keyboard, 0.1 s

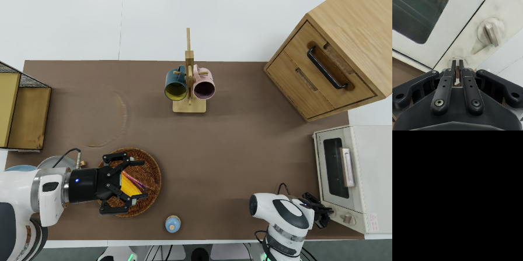R 531 683 -211, 96 23 -14, 3 -58 -81, 8. L -131 455 -56, 90 42 6, 24 -38 -89, 87. Camera 758, 1 99 16, 100 -1 0

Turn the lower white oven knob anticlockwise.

R> k10 q3 j2 x8 L> x1
